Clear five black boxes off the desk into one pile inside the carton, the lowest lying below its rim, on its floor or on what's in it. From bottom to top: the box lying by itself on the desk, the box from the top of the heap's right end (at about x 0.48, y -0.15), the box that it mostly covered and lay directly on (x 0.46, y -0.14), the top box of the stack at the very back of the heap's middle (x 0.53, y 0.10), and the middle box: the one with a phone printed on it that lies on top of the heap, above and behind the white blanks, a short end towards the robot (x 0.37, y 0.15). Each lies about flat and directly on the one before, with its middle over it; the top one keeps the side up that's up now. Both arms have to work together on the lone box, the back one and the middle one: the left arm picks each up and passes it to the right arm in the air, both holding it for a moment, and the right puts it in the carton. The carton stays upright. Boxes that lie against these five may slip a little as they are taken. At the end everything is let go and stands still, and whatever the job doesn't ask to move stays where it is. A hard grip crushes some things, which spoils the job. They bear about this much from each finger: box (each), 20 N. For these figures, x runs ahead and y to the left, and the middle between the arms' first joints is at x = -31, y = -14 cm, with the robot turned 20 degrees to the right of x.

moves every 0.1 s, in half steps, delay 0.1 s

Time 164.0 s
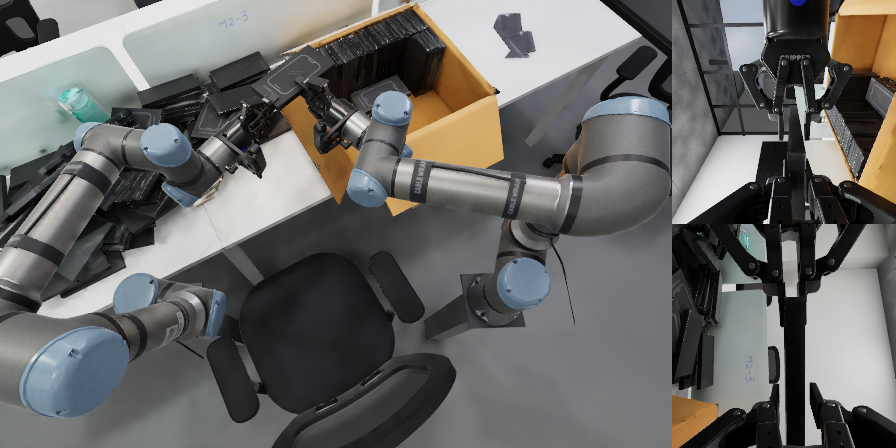C568 R474676417427499569503400502017 L463676406561500579500600500014

hold
hold
hold
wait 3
L500500500500498500540
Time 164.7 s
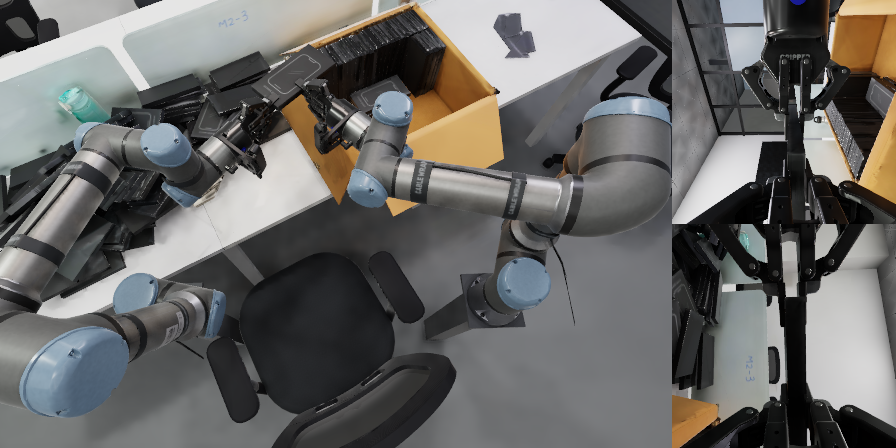C568 R474676416427499569503400502016 L463676406561500579500600500014

L500500500500498500540
L500500500500498500540
L500500500500500500540
L500500500500500500540
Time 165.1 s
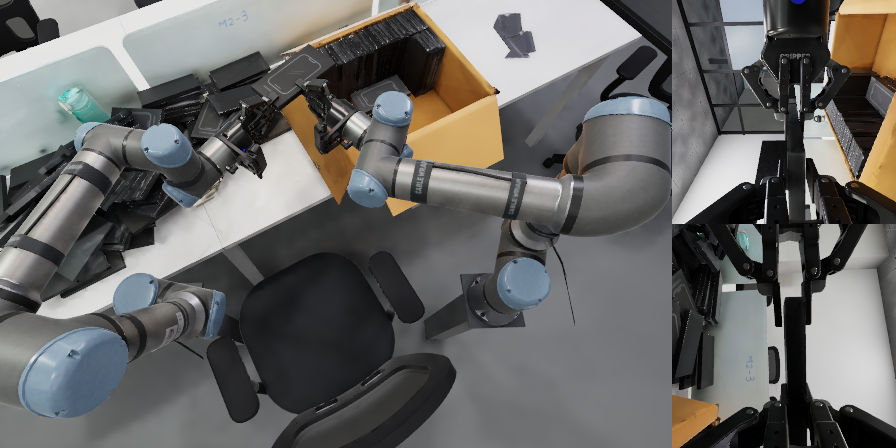C568 R474676416427499569503400502016 L463676406560500580500600500038

L500500500500500500524
L483482477500492500509
L465464454500484500509
L447448434500478500500
